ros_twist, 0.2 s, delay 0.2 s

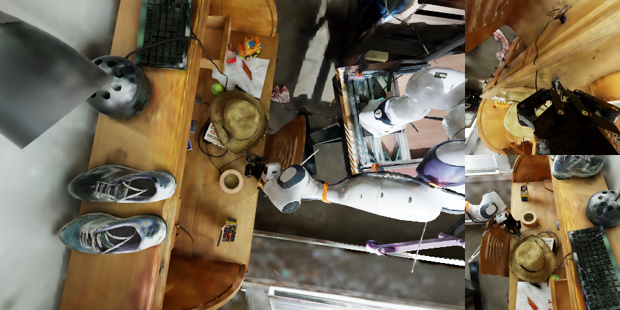R 630 127 16, 30 -57 -76, 84 53 -7, 7. Camera 718 148 944, -1 -6 -100, -99 12 0

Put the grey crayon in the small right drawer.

twist: {linear: {x: -0.048, y: 0.080, z: 0.053}, angular: {x: 0.00, y: 0.00, z: 0.00}}
gripper: {position: 0.000}
